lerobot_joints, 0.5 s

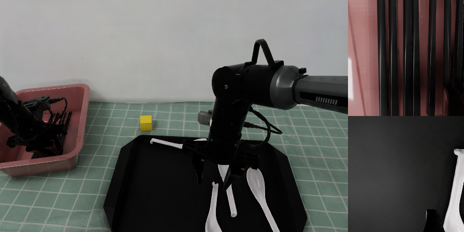R joints 31 121 -91 9 67 42, 317 -49 83, -11 10 -99, -24 -97 -7, 46. L joints 14 124 -89 -17 51 16, 447 344 28, 17 -20 -96, 9 -97 22, 18. Camera 8 30 529, 75 0 -66, -1 -100 -1
{"right_j1.pos": 31.4, "right_j2.pos": 120.9, "right_j3.pos": -90.9, "right_j4.pos": 9.1, "right_j5.pos": 67.3, "right_j6.pos": 42.2, "right_grip.pos": 47, "left_j1.pos": 13.6, "left_j2.pos": 123.7, "left_j3.pos": -88.7, "left_j4.pos": -17.4, "left_j5.pos": 50.5, "left_j6.pos": 16.1, "left_grip.pos": 18}

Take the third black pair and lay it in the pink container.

{"right_j1.pos": 32.2, "right_j2.pos": 125.3, "right_j3.pos": -87.4, "right_j4.pos": 8.3, "right_j5.pos": 63.3, "right_j6.pos": 42.6, "right_grip.pos": 33, "left_j1.pos": 14.3, "left_j2.pos": 117.0, "left_j3.pos": -89.1, "left_j4.pos": -16.0, "left_j5.pos": 58.1, "left_j6.pos": 14.4, "left_grip.pos": 36}
